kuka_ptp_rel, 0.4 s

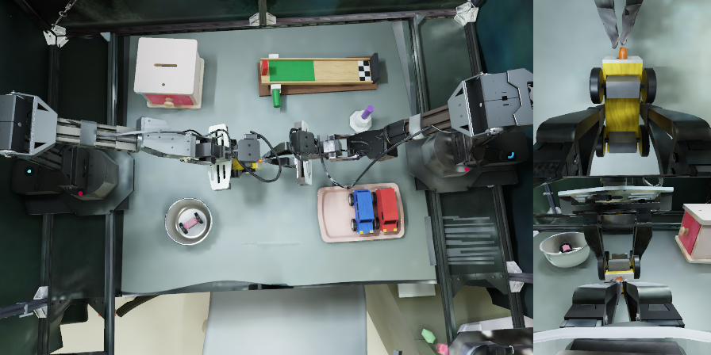R joints -1 10 46 2 -37 0, 2 11 99, 2 94 -35, 100 -2 -1, 0. L joints -1 -1 36 3 29 -5, 0 84 71, 1 -42 -91, -100 0 -1, 36. Camera -213 25 1029, 18 -1 -98, -6 -100 0

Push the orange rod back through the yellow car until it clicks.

R: PTP_REL {A1 -0.01, A2 1.60, A3 -1.71, A4 -0.01, A5 0.09, A6 0.00}
L: GRIP(0.0)
